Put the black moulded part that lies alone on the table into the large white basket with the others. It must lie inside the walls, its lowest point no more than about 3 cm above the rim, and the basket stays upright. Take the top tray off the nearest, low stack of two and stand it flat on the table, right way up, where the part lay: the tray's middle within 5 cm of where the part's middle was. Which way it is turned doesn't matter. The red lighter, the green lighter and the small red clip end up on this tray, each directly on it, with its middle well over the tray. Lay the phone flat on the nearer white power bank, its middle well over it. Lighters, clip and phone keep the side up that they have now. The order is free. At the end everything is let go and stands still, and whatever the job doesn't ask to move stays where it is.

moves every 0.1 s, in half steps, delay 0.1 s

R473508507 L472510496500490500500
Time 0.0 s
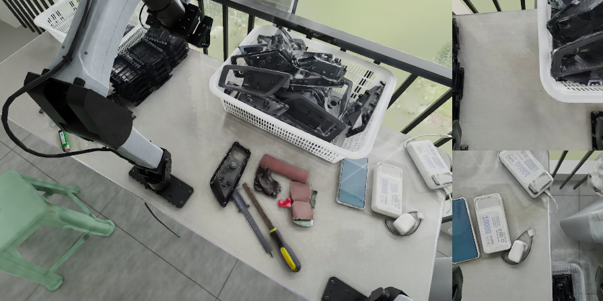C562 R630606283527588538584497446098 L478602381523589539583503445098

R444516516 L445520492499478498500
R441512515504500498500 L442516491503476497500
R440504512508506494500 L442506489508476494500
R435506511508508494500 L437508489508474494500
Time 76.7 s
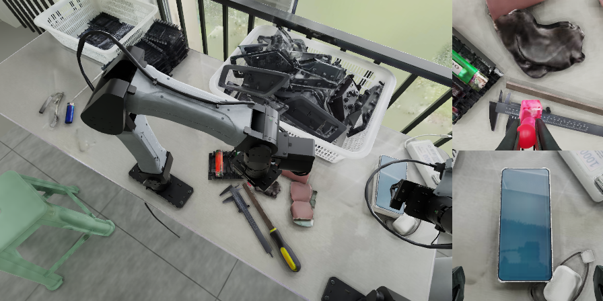C562 R613645292524578558593499462095 L516652310503600507575502433011

L455474553505440496490
L455476553507440495490
L455480553507440495490
L455486553507440495490
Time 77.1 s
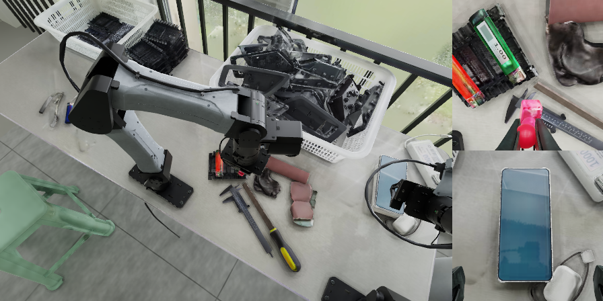C562 R613645292524578558593499462095 L510650317501600508590503457011

L455490553507442495490
L458504550505442496490
L460514549506442498490
L472524537506448498490
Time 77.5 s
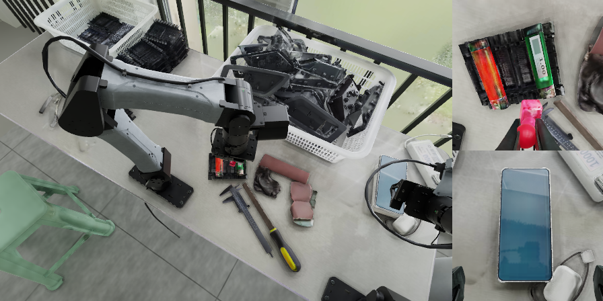C562 R613645292524578558593499462095 L503652324497600508599504484011

L486526525507458495490
L496524517507466495490
L495512515507474497490
L497510514506482498490
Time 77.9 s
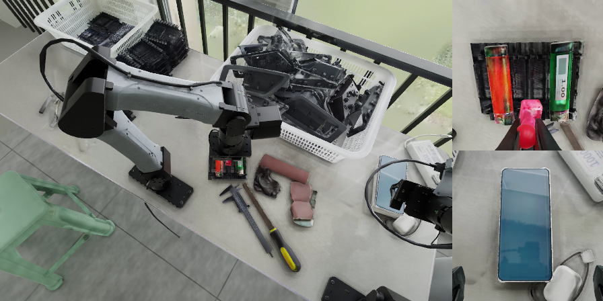C562 R613645292524578558593499462095 L503657326497600508600503500011

L497512514506488500490
L496516512506490500490
L496516512504492500490
L498514512504492500490
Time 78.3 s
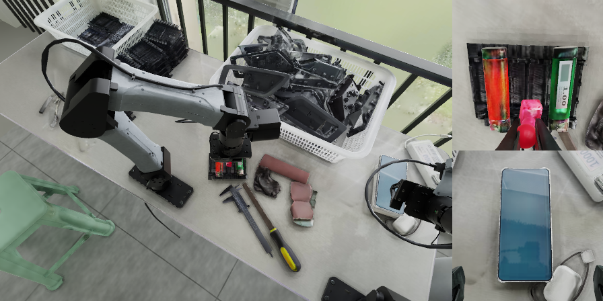C562 R613645292524578558593499462095 L503659326497600508600502502011

L498514512504494500490
L498510512504494500490
L496504510504494500490
L496500510504494500490
